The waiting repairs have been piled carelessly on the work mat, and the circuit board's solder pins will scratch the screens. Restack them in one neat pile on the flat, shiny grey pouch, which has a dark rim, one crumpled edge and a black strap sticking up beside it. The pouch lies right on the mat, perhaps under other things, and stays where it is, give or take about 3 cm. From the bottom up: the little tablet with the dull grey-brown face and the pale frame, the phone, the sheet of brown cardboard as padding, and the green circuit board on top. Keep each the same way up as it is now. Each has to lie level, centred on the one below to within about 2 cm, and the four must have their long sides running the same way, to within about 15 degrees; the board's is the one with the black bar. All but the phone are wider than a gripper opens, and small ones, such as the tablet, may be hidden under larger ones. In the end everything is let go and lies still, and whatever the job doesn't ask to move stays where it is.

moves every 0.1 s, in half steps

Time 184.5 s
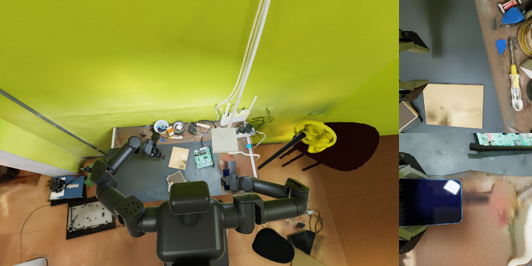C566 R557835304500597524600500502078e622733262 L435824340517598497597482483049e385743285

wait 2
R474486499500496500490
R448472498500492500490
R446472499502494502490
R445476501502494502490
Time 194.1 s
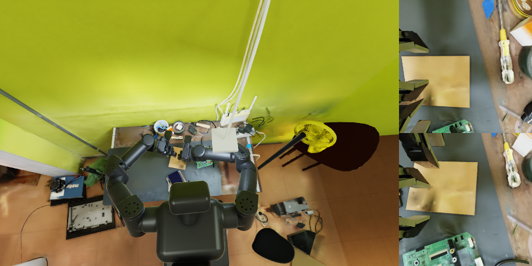C566 R477829338485599504598515489049e564748312 L455829345518598497597482483049e397748294

R503498510500504502500 L504500502
R503500510498504502500 L504502502
R503500510498504502500 L504502500
R503500510500504502500 L504502500502498502500
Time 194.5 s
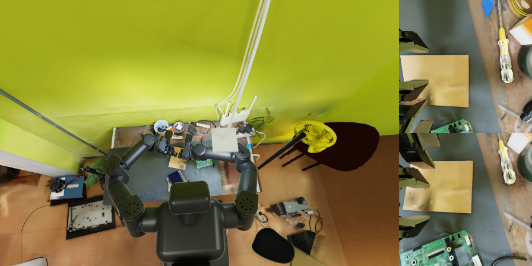C566 R478829340484599503598516487049e564748312 L455829346517598497597483484049e398749294

R501498510500504502500 L504502500
R503500512498506502500 L506502499
R503500510 L504502500
R500498504
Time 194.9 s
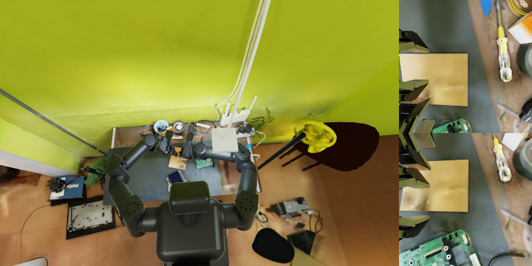C566 R478829342484599503597516483049e564749312 L456829346517599498597483484049e398749294

hold
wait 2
R498510500 L498512500
R496522500 L498524500
R498532500 L498530500498502500500
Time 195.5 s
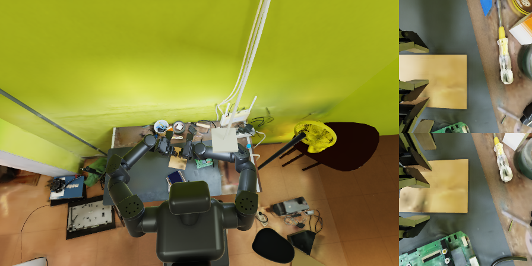C566 R478832342483599503597517483049e563749311 L456832346517599498597483484049e399750294

R500526498 L498526498
R500524500 L498522500
R500524500500500502500 L498522498
R500518500 L500518498
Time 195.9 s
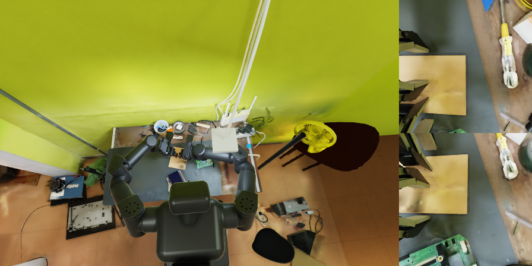C566 R477836342482598503597518483049e562751311 L456836347517599497597483483049e401751295

R502516498 L500514498
R500514500 L500514498
R500514498 L500512498
R502510500 L500510498
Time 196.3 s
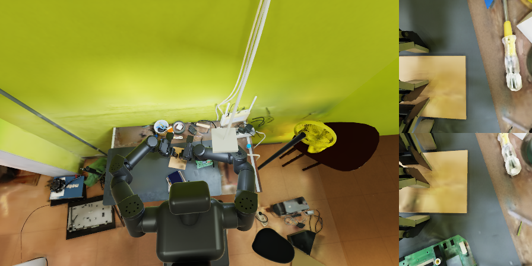C566 R477839342482598503597518483049e561752310 L456838346517599497597483483049e401751295

R500506500 L500508498
R500506500 L500506498
R500502500500500500488e501510494 L500502498500500498490
R502500500500500500488 L500502498500500500489
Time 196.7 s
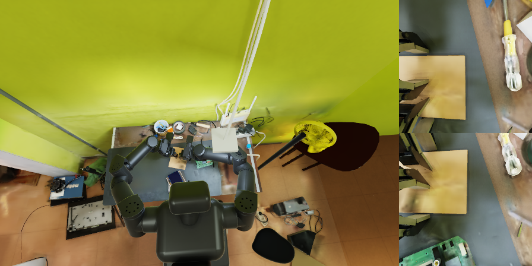C566 R477839342482598503597518483043e561753310 L456839347517599497597483483044e402752295

R502502498500500500485 L500502498500500500485
R504502500500500498491 L502502496498500500490
R502502498500500498487 L502502496498500500487
R500502500500500500490 L505504495498500498490
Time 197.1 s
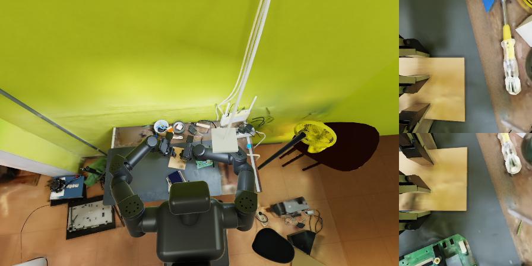C566 R478839342483599503597517483030e561753310 L454839347516599497597484484030e401751295

R498502500502500502493 L509504495498502498494
R496500498502500502495 L511504493
R494498497 L511504493
R494500497 L511504491
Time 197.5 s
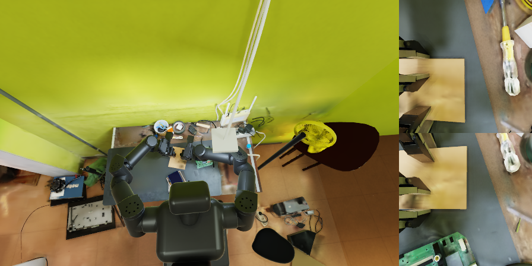C566 R479839342484599503597517483026e561753309 L454839347516599497597484483027e402751295

R494500497 L511504491
R494498497 L511502491
R494498497 L511502491
R494494497 L511498491
R494492497 L511496491
R494484499 L511486493
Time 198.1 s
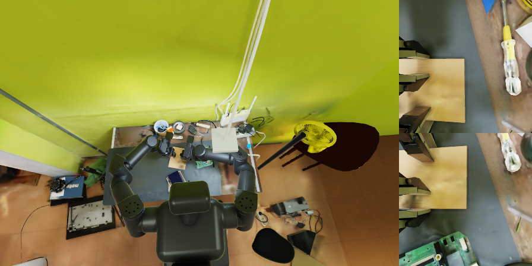C566 R479839342484599503597516483025e562753309 L454838347515599497597484483027e401751295

R494476501 L511478495
R492466503 L510472497
R491462505 L510468499
R491468505 L510472499
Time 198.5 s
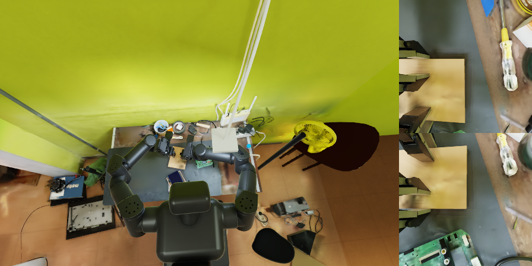C566 R479834342484599503597516483025e563752310 L454834347515599497597484483027e400750295

R491480505 L510482499
R492488503 L510492497
R494492501 L511496495
R494492501 L510496497
